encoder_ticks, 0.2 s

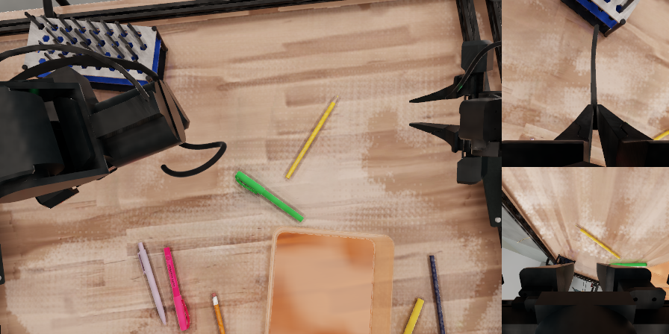R joints -52 34 17 -26 -27 -48, 124 -268 117, 24 75 -61, -94 3 -34, 30. L joints 20 99 91 -76 -13 -99, 116 141 185, 25 -3 -97, 39 -91 12, 3. Camera 5 -8 699, 11 -1 -99, -11 -99 0
1459,2434,2240,1758,1739,1503,30,2277,3177,3084,1183,1901,919,3

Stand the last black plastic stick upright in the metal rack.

1459,2434,2240,1758,1739,1503,30,2440,3118,3119,1158,2022,891,0
